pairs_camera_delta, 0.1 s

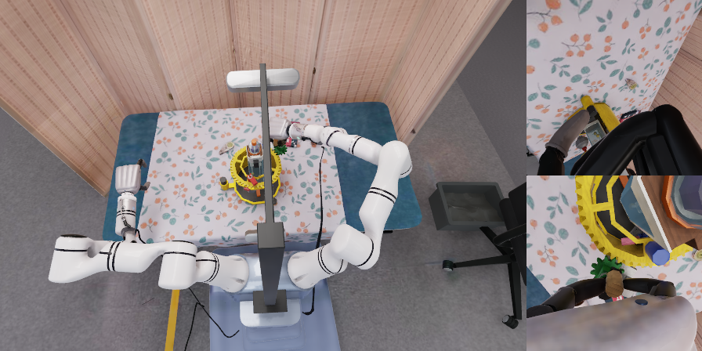R 51 -134 1199, 2 48 88, -92 -34 20, 18, tips -7 99 116, -21 115 146, -26 82 95, -39 82 75, -57 86 66. L -443 -1 1128, 42 -11 90, -16 -99 -4, 55, tips 19 87 125, 37 139 142, 39 81 90, 54 82 79, 65 87 60. Camera 1245, -2 -48 -88

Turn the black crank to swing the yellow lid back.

R: position x=+13 y=+8 z=-6 rotation rx=+0.0 ry=+0.0 rz=+0.1 grip=-10 thumb thumb_x=+0 thumb_y=+0 thumb_z=+0 | L: position x=+0 y=+0 z=+0 rotation rx=-0.1 ry=+0.0 rz=+0.0 grip=+4 thumb thumb_x=+0 thumb_y=+0 thumb_z=+0 index index_x=+0 index_y=-1 index_z=+0 ring ring_x=+0 ring_y=+0 ring_z=+0
